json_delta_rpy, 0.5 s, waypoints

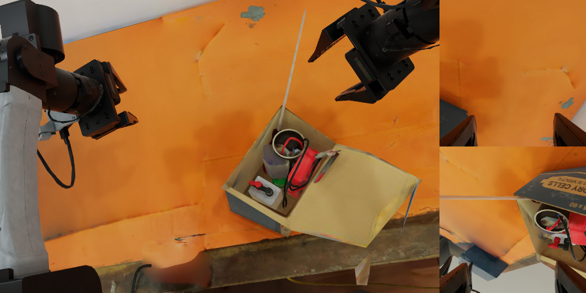R 392 -147 254, 16 56 -81, -83 -37 -42, 65. L 453 186 211, 24 -20 -95, 97 15 21, 59. Camera 151 -35 713, 35 13 -93, -17 -96 -20

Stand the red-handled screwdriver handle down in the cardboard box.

{"done": true}
